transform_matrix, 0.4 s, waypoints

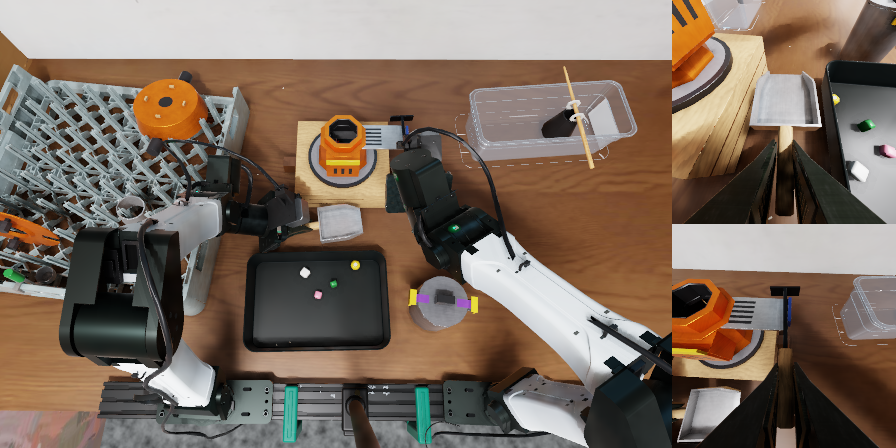R 385 -89 151, 76 3 -65, 5 -100 0, 13. L 320 99 48, 10 -82 -57, -99 -12 0, 14. Camera 64 35 789, 33 1 -94, 1 -100 0
right matrix: 0.648 0.047 0.761 0.385 0.033 -0.999 0.034 -0.089 0.761 0.003 -0.648 0.151; gripper: 0.013
left matrix: 0.063 -0.993 0.097 0.320 -0.567 -0.116 -0.816 0.099 0.821 -0.004 -0.570 0.048; gripper: 0.014

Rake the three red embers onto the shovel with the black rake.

right matrix: 0.645 0.054 0.762 0.387 0.032 -0.999 0.045 -0.073 0.764 -0.005 -0.645 0.212; gripper: 0.000
left matrix: 0.065 -0.993 0.097 0.320 -0.567 -0.117 -0.816 0.099 0.821 -0.002 -0.570 0.048; gripper: 0.000
